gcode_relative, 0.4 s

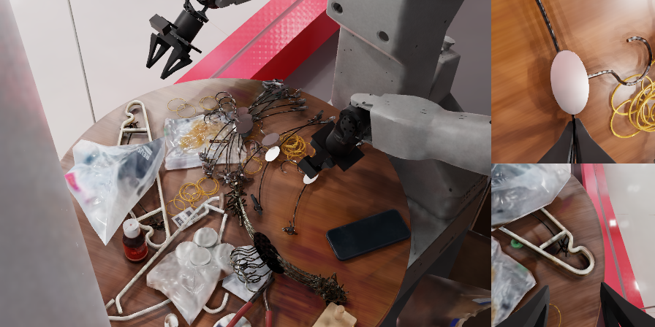R 405 -343 105, 82 -1 -57, 0 -100 0, 44. L 297 67 20, 9 -28 -95, -5 -96 28, 2. Camera 1175 678 1459, -43 -41 -81, -70 72 0

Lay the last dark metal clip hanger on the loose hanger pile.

T1 G91 G1 X0.0 Y0.0 Z0.0 A0.0 B0.0 C0.0 S44.3
T2 G91 G1 X-1.9 Y-1.3 Z22.3 A0.1 B0.1 C-0.1 S0.0
